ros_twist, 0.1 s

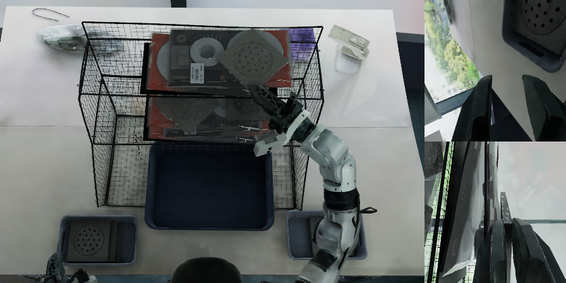R 416 -82 413, 67 74 6, -7 -2 100, 9. L 144 343 125, 83 16 -53, -54 -2 -84, 26. Camera -1 4 1147, 39 -1 -92, -1 -100 1

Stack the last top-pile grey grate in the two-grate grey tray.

right_twist: {linear: {x: 0.004, y: -0.003, z: -0.010}, angular: {x: 0.00, y: 0.00, z: 0.00}}
right_gripper: {position: 0.000}
left_twist: {linear: {x: 0.000, y: 0.000, z: 0.000}, angular: {x: 0.00, y: 0.00, z: 0.00}}
left_gripper: {position: 0.026}
